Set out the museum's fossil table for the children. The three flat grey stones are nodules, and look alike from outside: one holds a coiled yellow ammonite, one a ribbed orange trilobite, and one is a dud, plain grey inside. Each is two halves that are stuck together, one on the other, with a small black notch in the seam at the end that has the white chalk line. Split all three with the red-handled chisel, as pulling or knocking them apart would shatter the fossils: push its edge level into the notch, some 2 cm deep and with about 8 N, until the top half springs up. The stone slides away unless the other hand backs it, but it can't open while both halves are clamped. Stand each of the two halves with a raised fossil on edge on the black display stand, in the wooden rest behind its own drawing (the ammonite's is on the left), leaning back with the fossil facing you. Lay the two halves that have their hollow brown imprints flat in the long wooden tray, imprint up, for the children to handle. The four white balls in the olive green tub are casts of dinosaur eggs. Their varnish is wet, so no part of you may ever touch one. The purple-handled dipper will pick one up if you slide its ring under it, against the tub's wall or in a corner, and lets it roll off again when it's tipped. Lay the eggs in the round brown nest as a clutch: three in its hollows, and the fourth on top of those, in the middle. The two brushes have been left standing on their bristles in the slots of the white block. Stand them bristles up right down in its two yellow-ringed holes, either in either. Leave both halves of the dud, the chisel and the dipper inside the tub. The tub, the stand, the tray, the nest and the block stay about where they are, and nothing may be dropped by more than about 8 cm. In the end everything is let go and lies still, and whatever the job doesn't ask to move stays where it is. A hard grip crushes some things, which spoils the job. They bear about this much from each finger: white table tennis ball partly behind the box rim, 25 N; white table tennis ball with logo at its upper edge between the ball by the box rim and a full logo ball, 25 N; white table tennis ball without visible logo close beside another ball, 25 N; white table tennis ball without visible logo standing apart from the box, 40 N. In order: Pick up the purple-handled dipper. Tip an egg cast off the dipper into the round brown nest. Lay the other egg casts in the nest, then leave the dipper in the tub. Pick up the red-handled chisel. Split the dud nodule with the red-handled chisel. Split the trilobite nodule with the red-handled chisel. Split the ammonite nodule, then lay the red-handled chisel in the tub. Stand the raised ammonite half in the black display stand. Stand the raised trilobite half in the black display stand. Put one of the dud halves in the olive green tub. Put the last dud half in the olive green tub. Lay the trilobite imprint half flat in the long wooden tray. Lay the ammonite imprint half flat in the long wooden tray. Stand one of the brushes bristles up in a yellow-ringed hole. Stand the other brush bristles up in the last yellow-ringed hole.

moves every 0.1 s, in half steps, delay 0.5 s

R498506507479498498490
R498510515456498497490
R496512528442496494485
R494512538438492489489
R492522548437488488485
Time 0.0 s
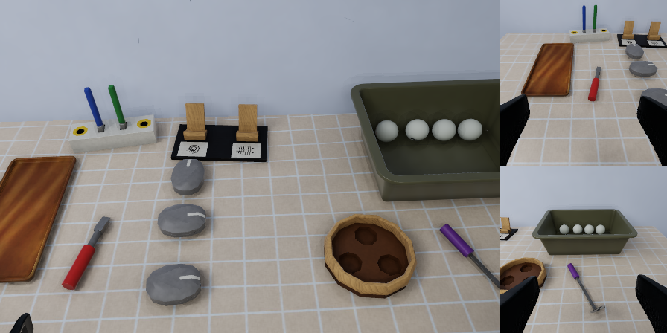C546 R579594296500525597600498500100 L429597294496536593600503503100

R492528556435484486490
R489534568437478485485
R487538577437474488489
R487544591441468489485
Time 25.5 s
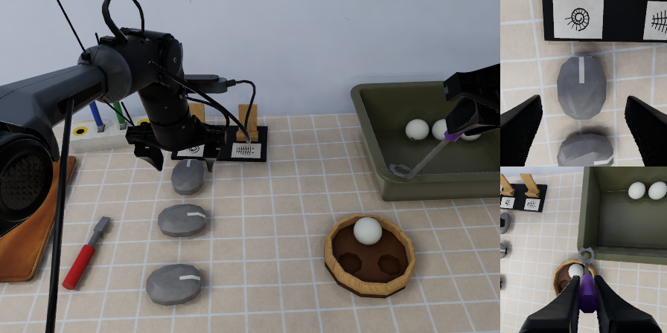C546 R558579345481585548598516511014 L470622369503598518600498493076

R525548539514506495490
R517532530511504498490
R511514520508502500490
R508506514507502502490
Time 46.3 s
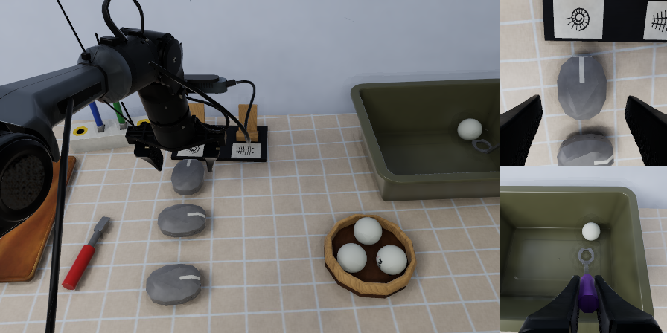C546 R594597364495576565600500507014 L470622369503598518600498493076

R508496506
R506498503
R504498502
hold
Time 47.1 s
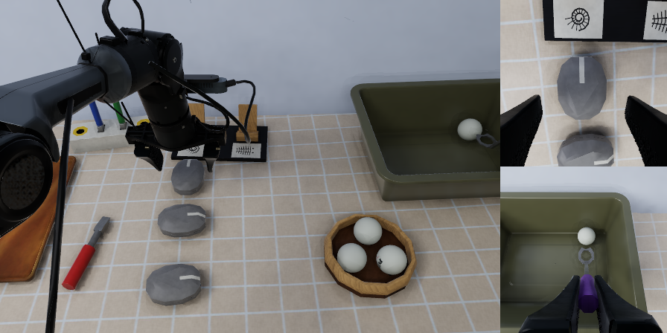C546 R596596365498574567600499505014 L470622369503598518600498493076

R495546515
R496556523
R492558524
R488540528
R487520533
R487502539
R490498539
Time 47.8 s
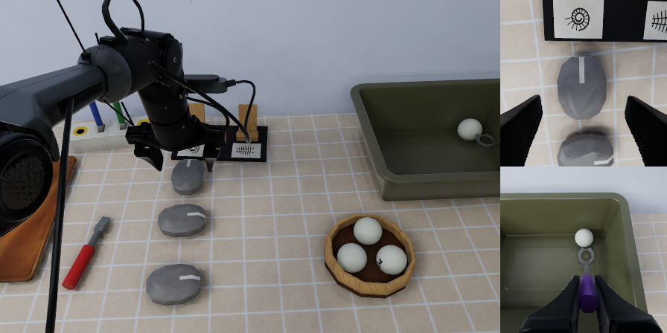C546 R597601368499574568600499503014 L470622369503598518600498493076

R487500531
R488504522
R485506514496494501490
R486506508496494501490
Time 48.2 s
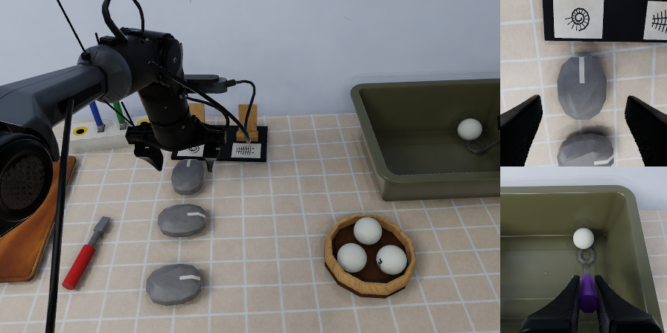C546 R597606374499574568600499503014 L470622369503598518600498493076

R484506501496494501490
R486506497
R484484480504494502490
R480462464511492500490
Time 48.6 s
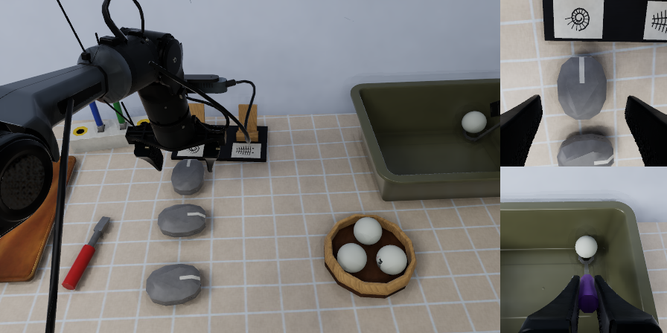C546 R597605379499573568600498502014 L470622369503598518600498493076

R459438432510484502490
R443418411508476500490
R426412397503468500490
R415416385497464500490
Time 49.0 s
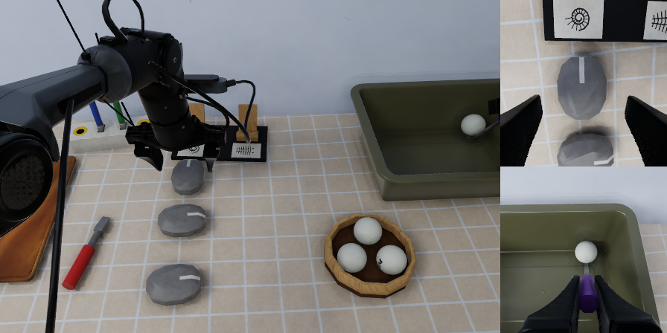C546 R597605379498573568600498504014 L470622369503598518600498493076

R406434377496460501490
R400450372494458500490
R395472366494456500490
R389486363494454500490
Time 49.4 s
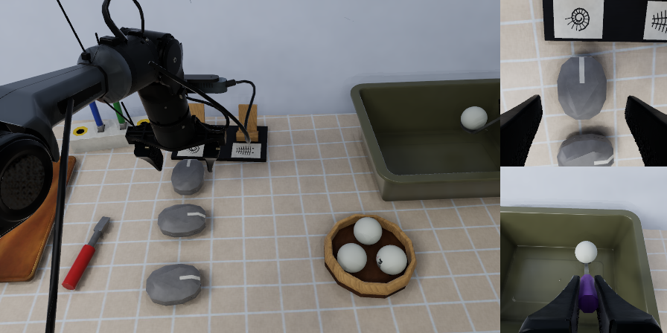C546 R590592368492568573599498513014 L470622369503598518600498493076

R391506364494454500490
R391518367494454500490
R405528386496460501490
R419534401496466501490
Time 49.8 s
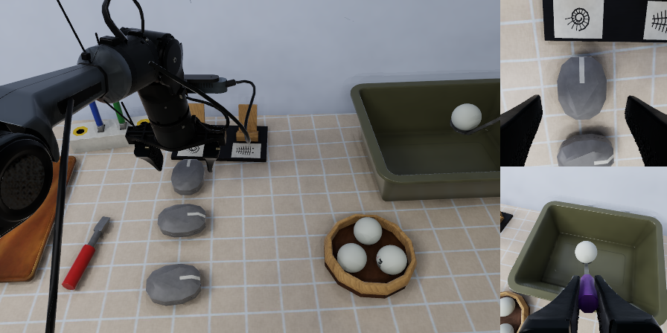C546 R577580349478568570595498532014 L470622369503598518600498493076

R441530427496474501490
R457524447496480501490
R472514466497486503490
R481510477497490503490
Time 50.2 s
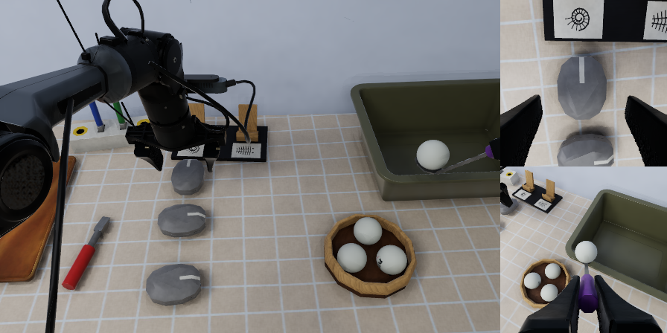C546 R561580329463569563585497552014 L470622369503598518600498493076

R485508481496494501490
R487508482496494501490
R488508484496494501490
R491508484496494501490
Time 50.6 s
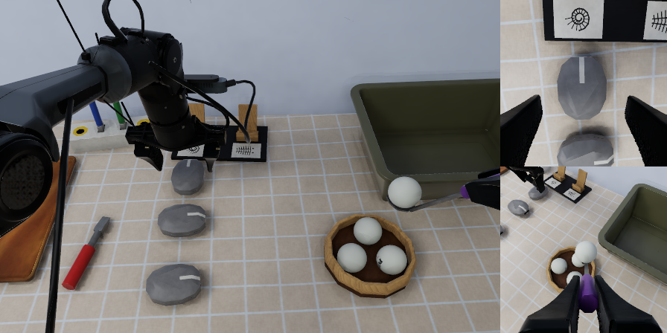C546 R554583322458569559580498560014 L470622369503598518600498493076

R491508487
R493506490
R496502496
hold
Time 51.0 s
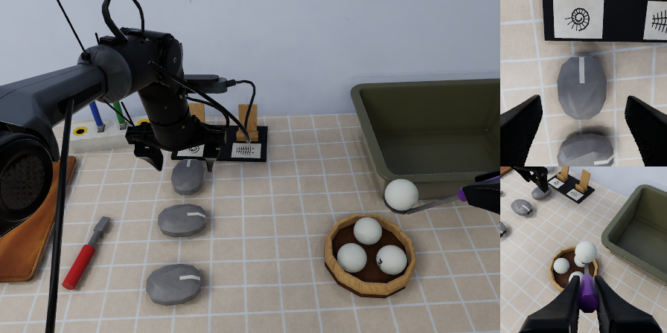C546 R554583321457569559579498561014 L470622369503598518600498493076

hold
hold
hold
R498514510502476485490
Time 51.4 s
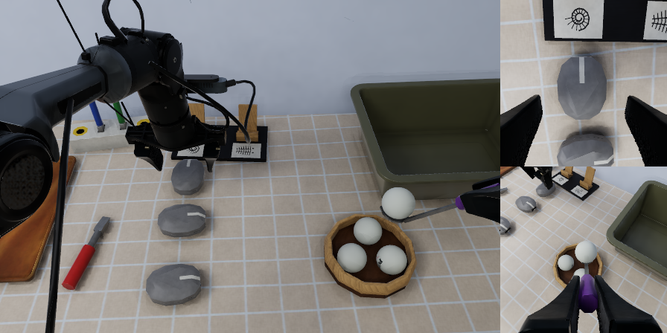C546 R553585319456570556578499562014 L470622369503598518600498493076

R498528518501452469490
R498536527502434458490
R497540530500428453490
R499536525502436455490
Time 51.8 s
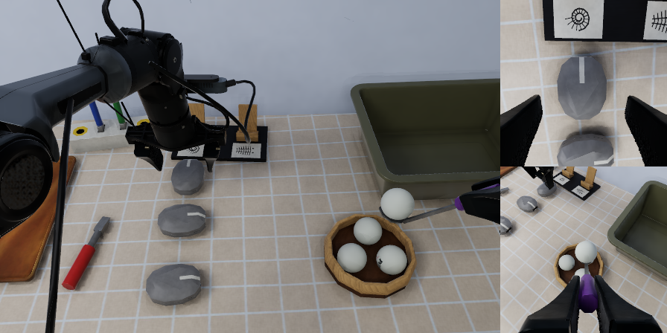C546 R553584319455570556578499563014 L470622369503598518600498493076

R496530520503446456490
R493518510507468463490
R489510502511484468490
R487504501512496472490
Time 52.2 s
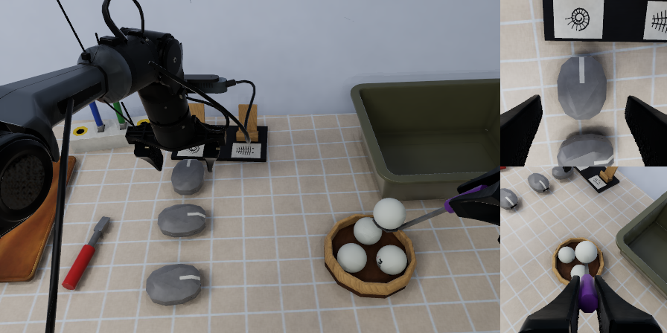C546 R552589323454578543554487583014 L470622369503598518600498493076

R488498505517504474490
R490496504517506474490
R489496502517506474490
R489498502517506474490
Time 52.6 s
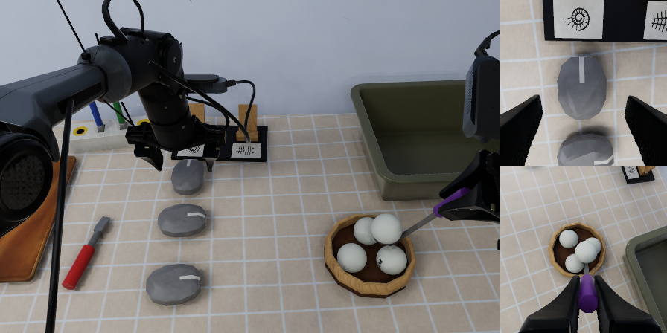C546 R549594323461586533527477594014 L470622369503598518600498493076

R489500502516506477490
R489502502516506477490
R489504502516504477490
R491502502514504479490
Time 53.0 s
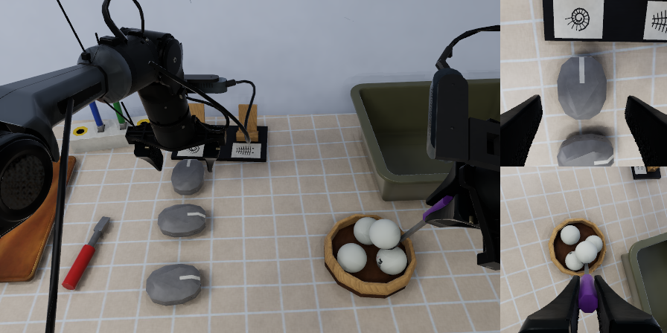C546 R545594321474589538522467592014 L470622369503598518600498493076

R493502504512502483490
R496504504508504488490
R498506504505504490490
R501506504503502492490
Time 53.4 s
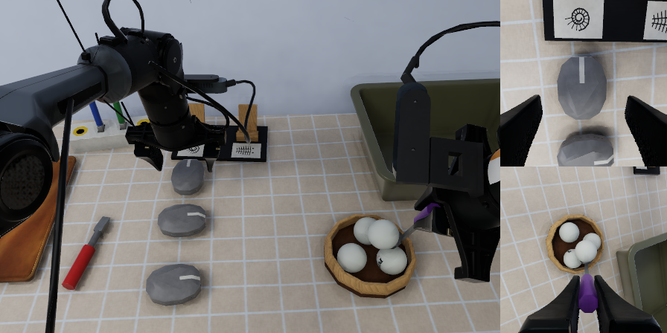C546 R542594320487588545517457589014 L470622369503598518600498493076

R503504506
R514498512501502499490
R523490516501504501490
R532470514506520521490
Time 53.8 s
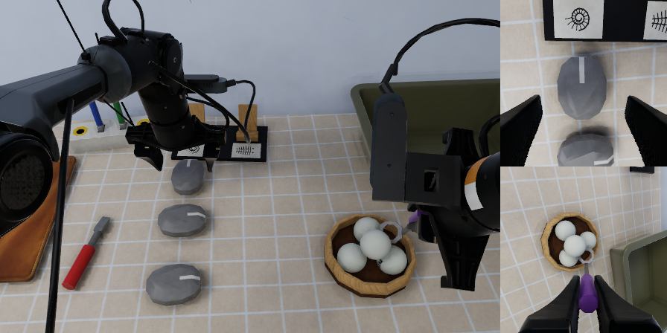C546 R541594319493587549514452586014 L470622369503598518600498493076

R534448507510534540490
R534440507512554554490
R531442510513566561490
R530452518509580563490
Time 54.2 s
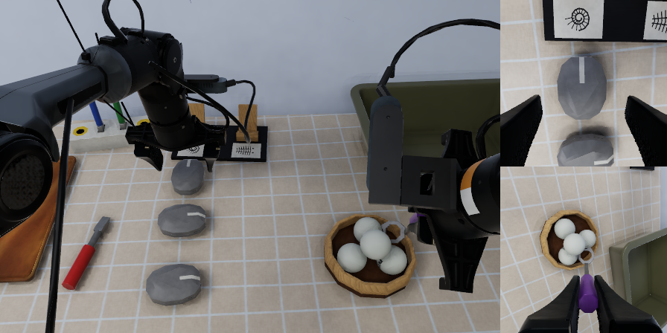C546 R542594320495587550514452586014 L470622369503598518600498493076

R533460524506588563490
R531464528506592563490
R534464531508592561490
R530464529508580553490
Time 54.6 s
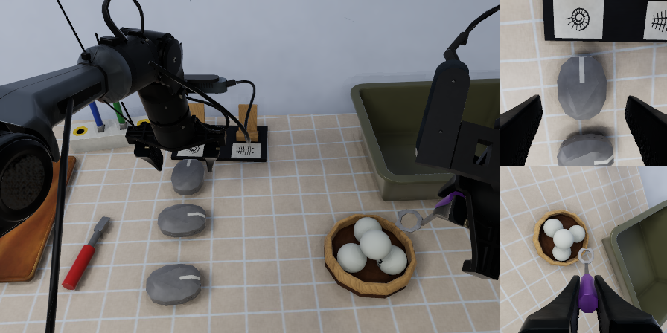C546 R548586320488583555546456577014 L470622369503598518600498493076

R527464527510568546490
R520470522509548533490
R518474519509534522490
R512480516508518512490
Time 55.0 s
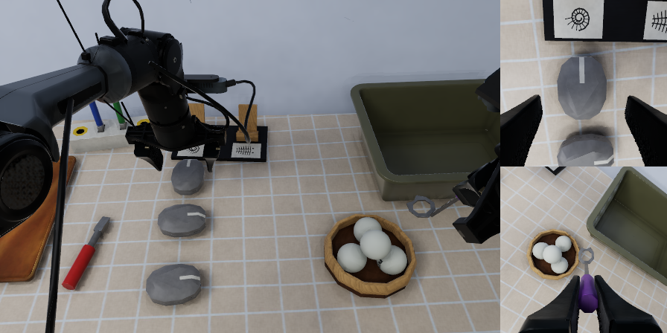C546 R553582322491579561588478542014 L470622369503598518600498493076

R509482513507510505490
R505482512507504502490
R505484512506502500490
R505484512506502500490
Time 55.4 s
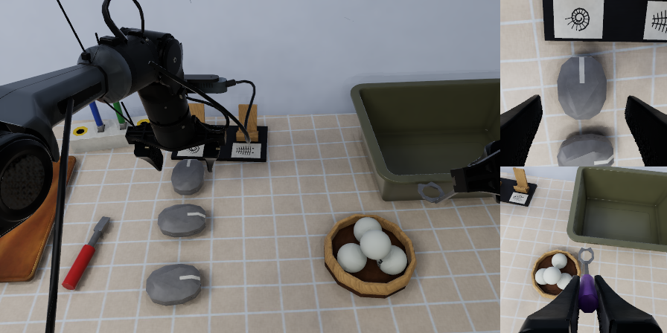C546 R556579324495576564599498511014 L470622369503598518600498493076

R505484512506502500490
R502486509
R503492506
R501496504
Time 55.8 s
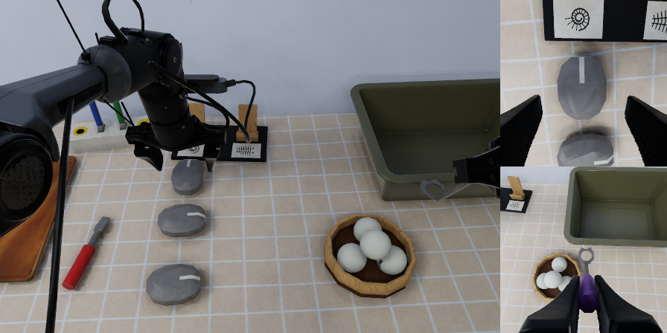C546 R556579324495576565600499508014 L470622369503598518600498493076

hold
hold
hold
R471508456500484500490
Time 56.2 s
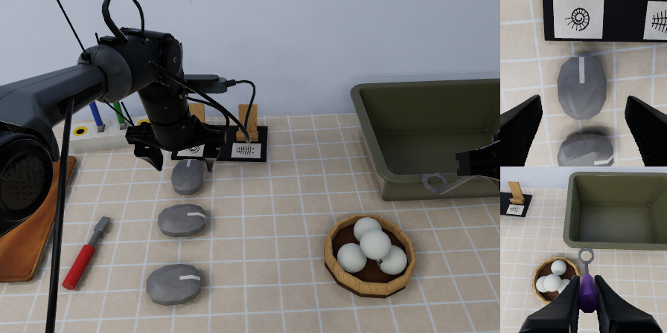C546 R557577325496575566600499508014 L470622369503598518600498493076

R443516411500466500490
R424526377499450499490
R424534368497446497490
R449550403496460496490
R471566439496474496490
R491570473497490497490
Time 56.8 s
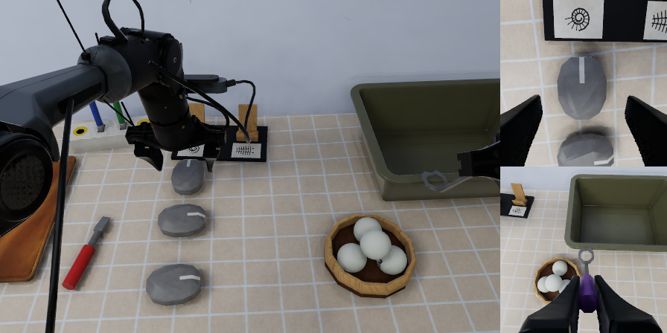C546 R553576321490573568599500515014 L470622369503598518600498493076

R495564488499494499490
R496552498
R497548500
R497544500
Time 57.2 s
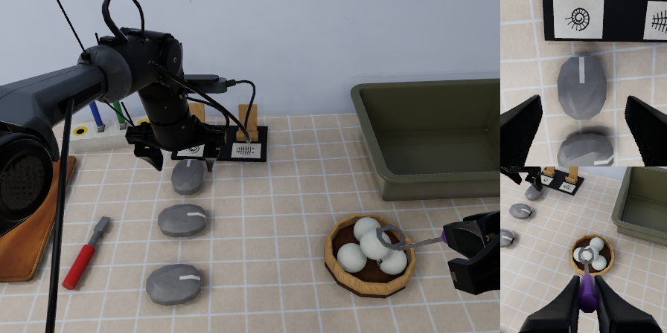C546 R543582304474574562592499539014 L470622369503598518600498493076

R499542499
R501534499
R500528497
R502522496
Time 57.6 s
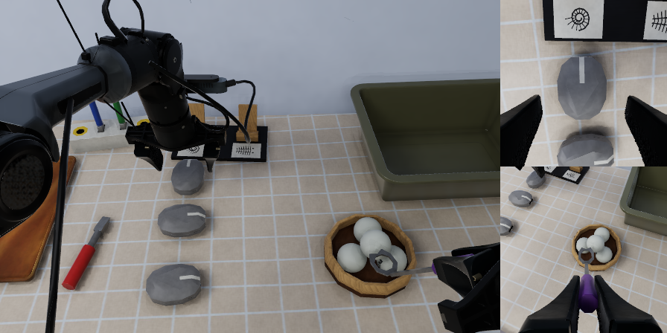C546 R542589303472573563591499541014 L470622369503598518600498493076

R502518496
R502518496
R502518496
R503518494
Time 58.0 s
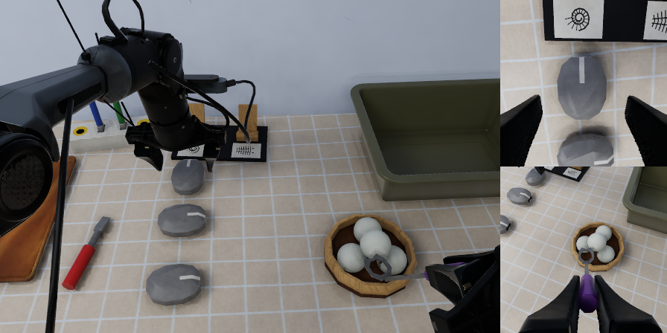C546 R542593303472572563591500541014 L470622369503598518600498493076

R503514494
R501508499
hold
hold
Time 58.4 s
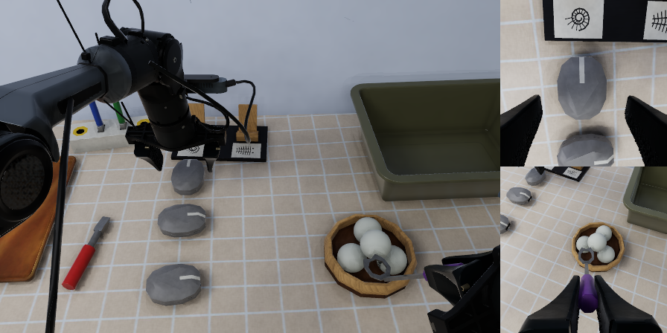C546 R542594303472572563591499541014 L470622369503598518600498493076

hold
hold
R501500504
R501498507
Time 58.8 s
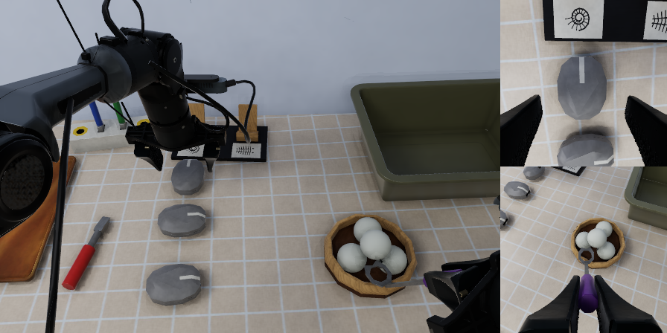C546 R542595303473573562591499541014 L470622369503598518600498493076

R500498511
R498498513
R497494514
R495492515
R494490514
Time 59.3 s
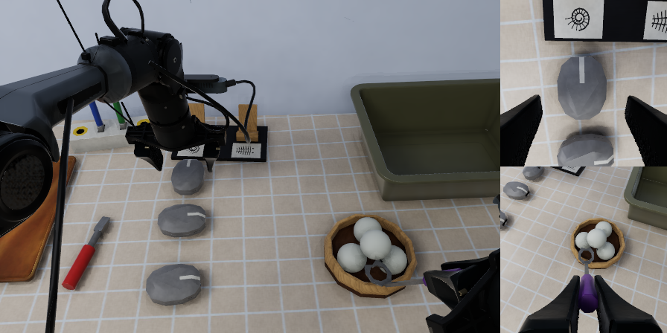C546 R543595304473574562591499541014 L470622369503598518600498493076

R492488512
R493488510
R493488510
R493488507
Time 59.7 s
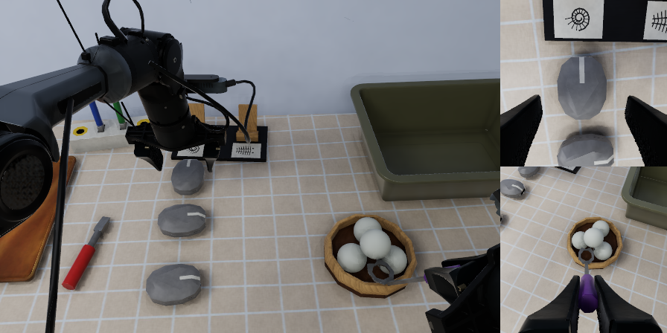C546 R544597305474574561591498540014 L470622369503598518600498493076

R493488507
R493488504
R493488504
R494490503
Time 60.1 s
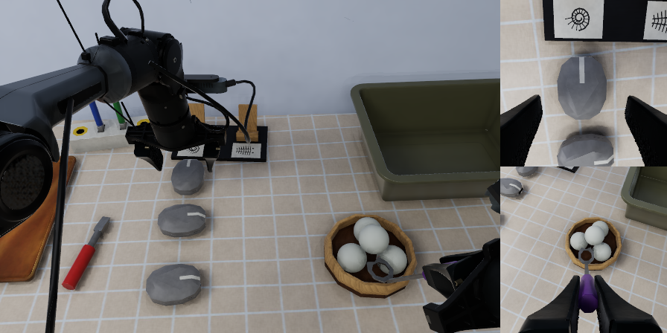C546 R544597306474575561591498541014 L470622369503598518600498493076

R496494501
R498488491
R498480483
R499462479
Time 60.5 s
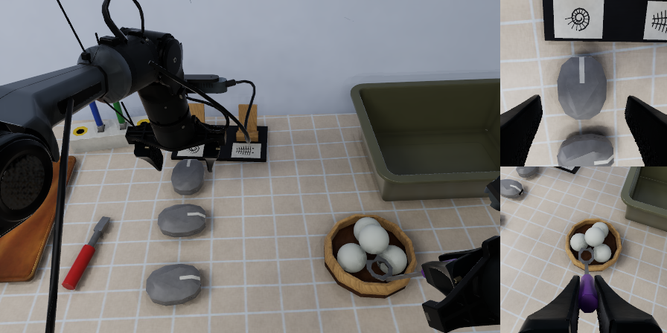C546 R543596307474575561591498541014 L470622369503598518600498493076

R505446479
R508440485
R508440488
R507456490
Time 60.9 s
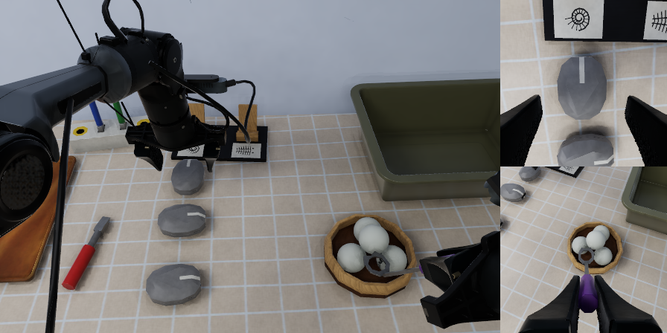C546 R542595306473574562591499542014 L470622369503598518600498493076

R507470490
R506486492
R507496493
R506498495
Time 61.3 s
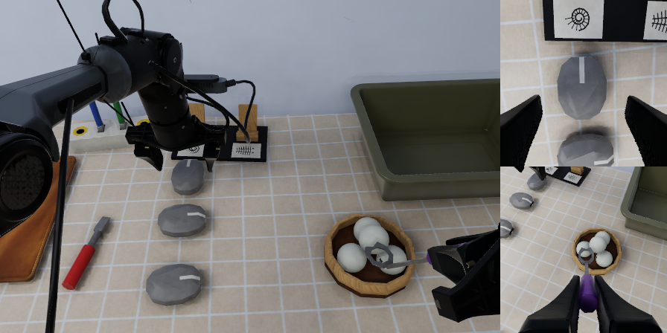C546 R542585305473573562591499541014 L470622369503598518600498493076

R506500495
R506500495
R506498495
R504500496
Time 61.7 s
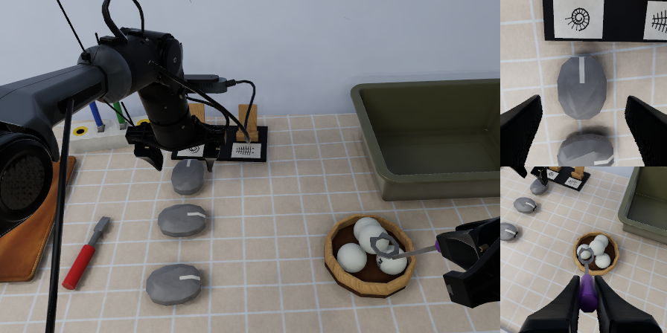C546 R542581304473574562591499541014 L470622369503598518600498493076

R503500497
hold
hold
hold
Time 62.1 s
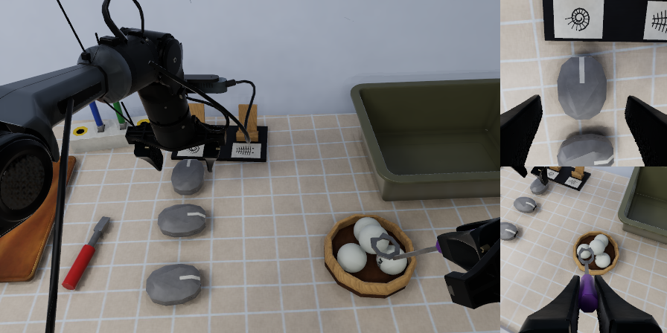C546 R542581304473574562591499541014 L470622369503598518600498493076

hold
R531496542501510501507
R562492587501520501500
R582486618501526501500
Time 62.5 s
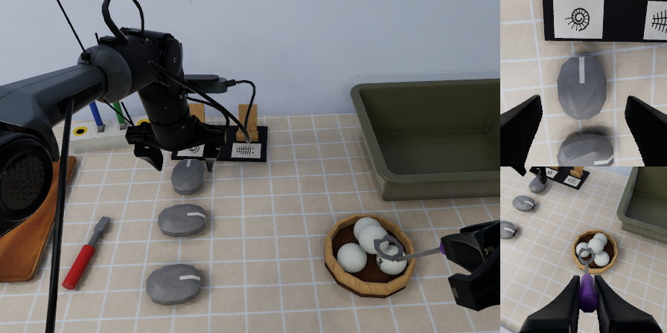C546 R543581304473574561591499541014 L470622369503598518600498493076

R581484629503526500500
R583488631503526500500
R587490632504526502500
R588498631504528502500
R590506632504528502500
R590516632504528499500
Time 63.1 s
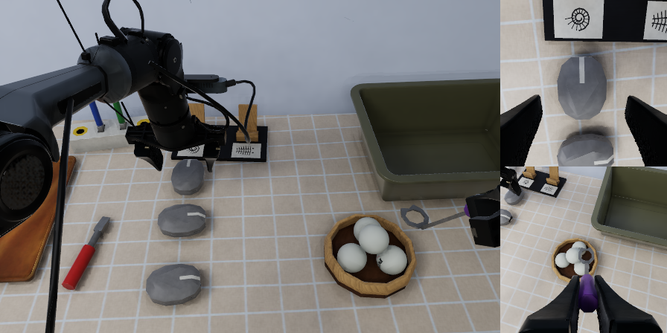C546 R555579319482575564596499528015 L470622369503598518600498493076

R590522632504528499500
R587536627506528500500
R586550622506528500500
R585564618506528500500
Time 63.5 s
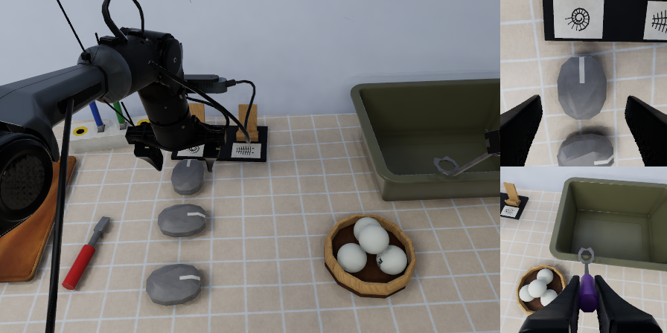C546 R569579340492575565599499512015 L470622369503598518600498493076

R583570616504526502500
R571570600506522500500
R560568583506520500500
R538566550503512500500
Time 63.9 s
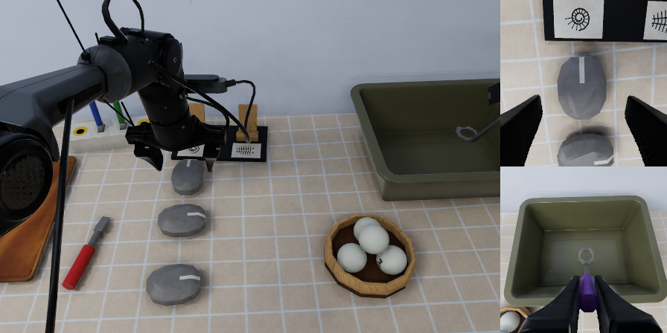C546 R582586360502575566600499498015 L470622369503598518600498493076

R522562526503508500500
R510554496487504504500
R504550477471504507500
R500556462457502510500
